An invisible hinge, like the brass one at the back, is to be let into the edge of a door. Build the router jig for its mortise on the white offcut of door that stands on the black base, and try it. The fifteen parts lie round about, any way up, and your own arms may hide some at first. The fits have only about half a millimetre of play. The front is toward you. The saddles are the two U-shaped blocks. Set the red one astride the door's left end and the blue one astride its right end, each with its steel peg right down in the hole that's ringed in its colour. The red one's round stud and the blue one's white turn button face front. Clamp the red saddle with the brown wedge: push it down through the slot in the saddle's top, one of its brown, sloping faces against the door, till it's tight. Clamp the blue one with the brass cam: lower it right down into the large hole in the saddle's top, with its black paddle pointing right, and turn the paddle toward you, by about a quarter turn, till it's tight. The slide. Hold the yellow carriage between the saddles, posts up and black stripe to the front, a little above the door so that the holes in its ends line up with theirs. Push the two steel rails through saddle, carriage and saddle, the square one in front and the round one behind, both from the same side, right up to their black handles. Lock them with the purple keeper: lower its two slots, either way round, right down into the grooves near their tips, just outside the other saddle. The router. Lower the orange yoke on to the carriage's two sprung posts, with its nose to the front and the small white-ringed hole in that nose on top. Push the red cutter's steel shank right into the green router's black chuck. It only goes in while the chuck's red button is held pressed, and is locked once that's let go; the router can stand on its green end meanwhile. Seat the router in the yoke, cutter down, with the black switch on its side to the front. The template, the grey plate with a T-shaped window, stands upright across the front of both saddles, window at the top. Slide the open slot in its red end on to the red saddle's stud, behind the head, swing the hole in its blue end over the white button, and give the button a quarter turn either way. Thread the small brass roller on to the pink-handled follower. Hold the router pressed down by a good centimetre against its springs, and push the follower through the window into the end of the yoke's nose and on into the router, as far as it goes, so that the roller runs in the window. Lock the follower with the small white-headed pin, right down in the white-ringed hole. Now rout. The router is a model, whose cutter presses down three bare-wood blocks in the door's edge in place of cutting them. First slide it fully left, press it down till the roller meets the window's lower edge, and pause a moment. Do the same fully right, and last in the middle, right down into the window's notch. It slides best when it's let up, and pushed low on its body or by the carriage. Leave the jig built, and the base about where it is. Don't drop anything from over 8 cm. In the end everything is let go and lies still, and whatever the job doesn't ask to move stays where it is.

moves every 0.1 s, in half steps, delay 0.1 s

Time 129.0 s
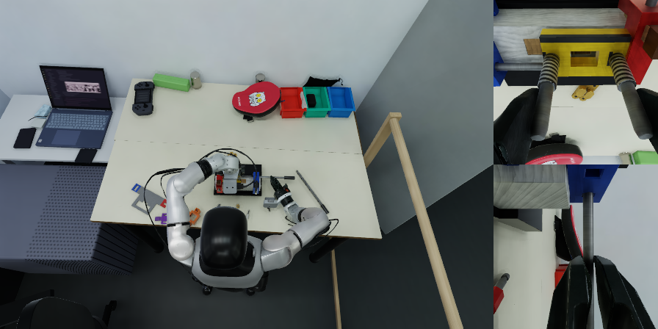C562 R532759375452500588499400500008e565719316 L493749370501597525400500503070e457692334

R484500499
R488500499
R490500498
R490500498
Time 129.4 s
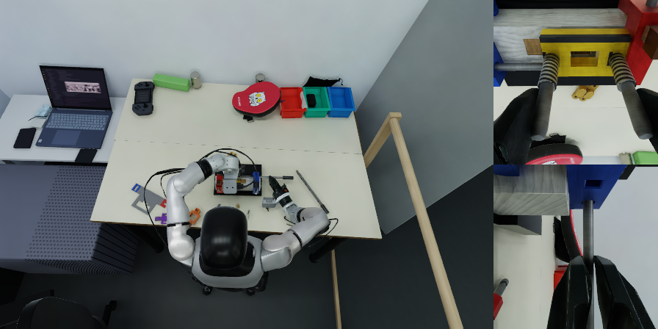C562 R531759375452500588498400499008e565719316 L493749370501597525400500503070e457692334

R490500498
R492500498
R496500498
hold
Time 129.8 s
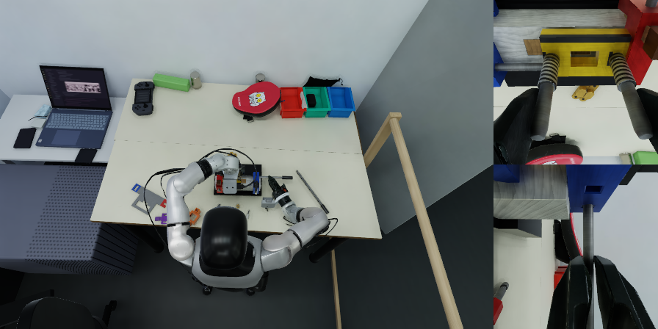C562 R530759375452500587498400499008e565719316 L493749370501597525400500503070e457692334

hold
R500500500498500502515
R500500500498502502515
R530500499498502502512
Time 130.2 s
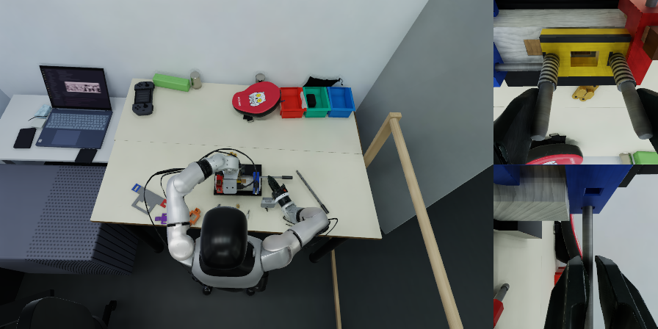C562 R530759375451500587499400500015e565719316 L493749370501597525400500503070e457692334

R562500501
R582500500
R586500500
R582500498
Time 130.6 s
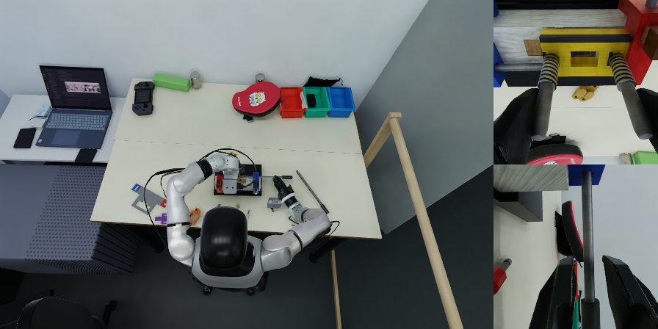C562 R538759375452500588501400501022e566719314 L493749370501597525400500503070e457692334

R574498499
R564498499
R542498500
R534500500
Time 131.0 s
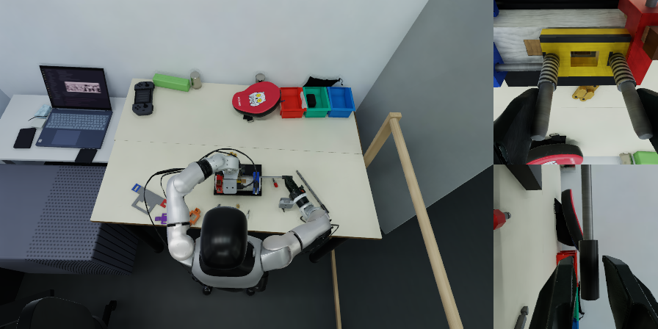C562 R549759375451500587502400501022e567720313 L493749370501597525400500503070e457692334

R532498499
R534500498
R532500499
R530500499
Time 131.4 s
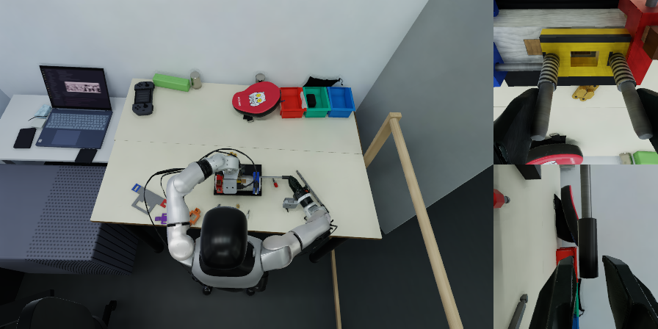C562 R553759375451500587502400501022e566722313 L493749370501597525400500503070e457692334

R530498499
R528498499
R528498499
R522498499502502494500
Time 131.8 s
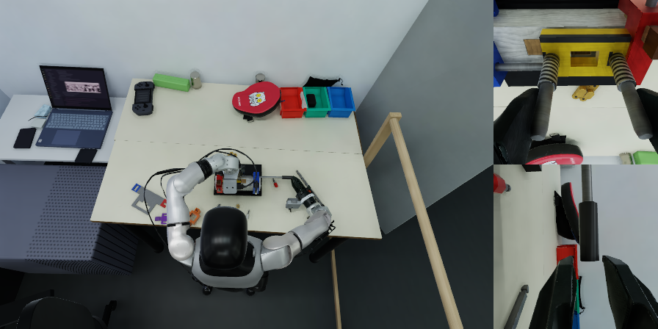C562 R556760375451500587502400501022e566724313 L493749370501597525400500503070e457692334

R516496499502502494500
R512498499
R512498499
R514496501
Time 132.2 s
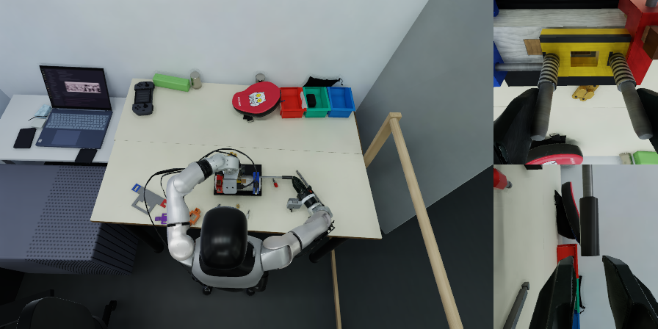C562 R556760375451500587502400501022e565725313 L493749370501597525400500503070e457692334

R514498501
R510498500
R506498500
hold
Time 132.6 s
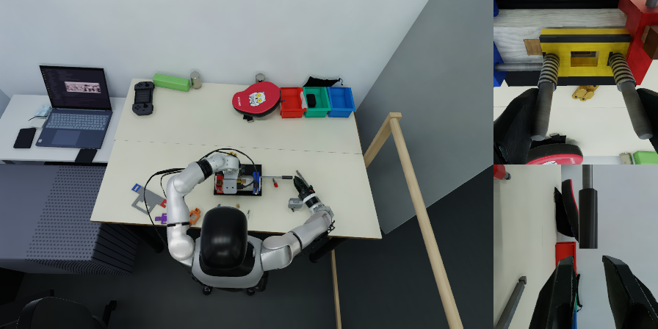C562 R558759375451501587500400501022e565725312 L493749370501597525400500503070e457692334

hold
hold
R500498500500500500479
R498498500500500500479
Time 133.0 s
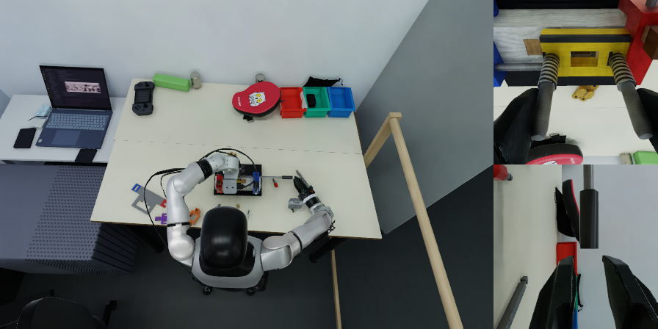C562 R558759375451501587500400501016e566725312 L493749370501597525400500503070e457692334

R492500500500500500491
R486502501
R482502501
R482502499
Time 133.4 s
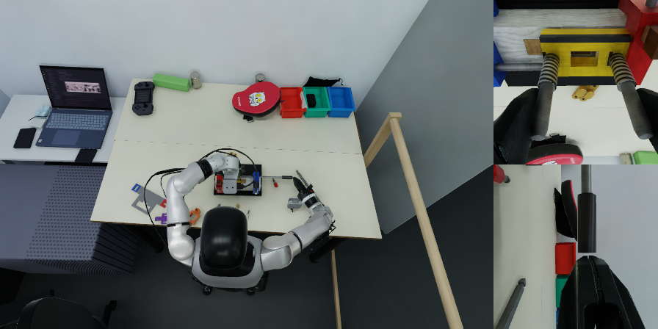C562 R557759375452500587499400500000e566723312 L493749370501597525400500503070e457692334

R482504499
R482504499
R480502499
R482502501
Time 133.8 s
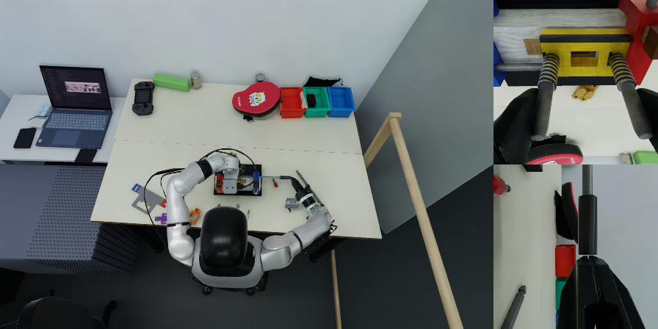C562 R554759375452501588499400500000e567722313 L493749370501597525400500503070e457692334

R480502501
R480502501
R480500499
R482500499
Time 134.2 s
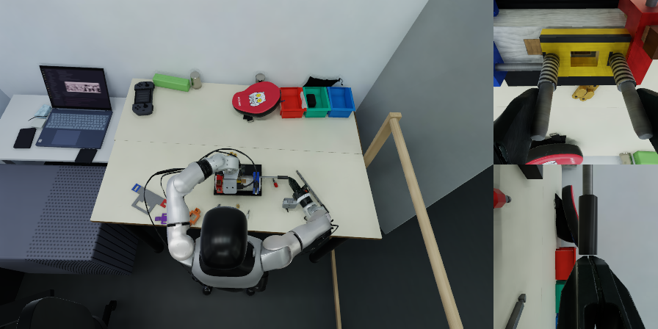C562 R551759375451501587499400500000e567721313 L493749370501597525400500503070e457692334

R482500501
R482502501
R482502501
R480500501
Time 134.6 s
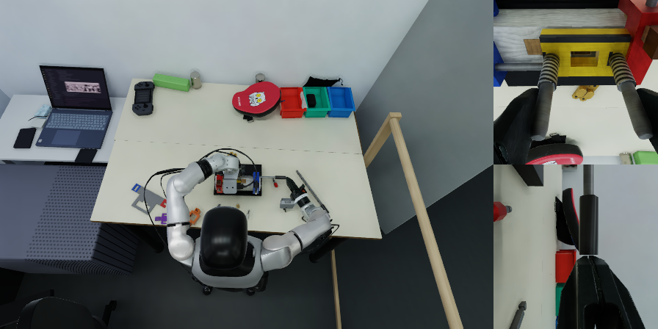C562 R549759375451501587498400500000e567720313 L493749370501597525400500503070e457692334

R480498501
R482498501
R482498501
R482498503
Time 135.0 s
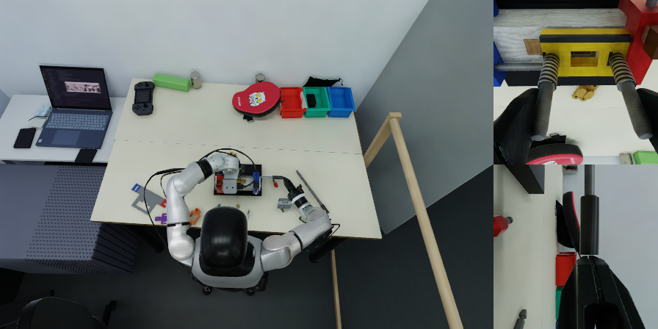C562 R546759374451501587498400500000e567719313 L493749370501597525400500503070e457692334

R482498503
R480498503e502504494
R480498503e502506494
R478496501
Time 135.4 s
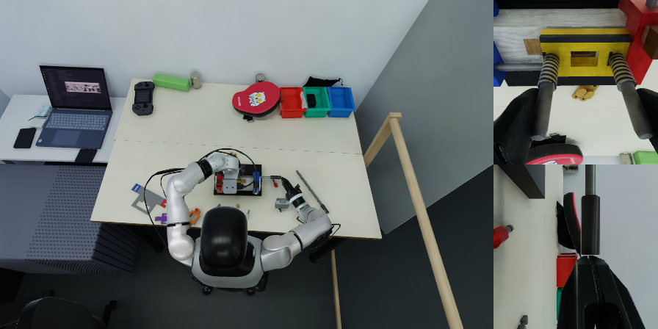C562 R544760375452502588498400501000e567719313 L493749370501597525400500503070e457692334

R476496501
R478498499
R476498501
R474496501
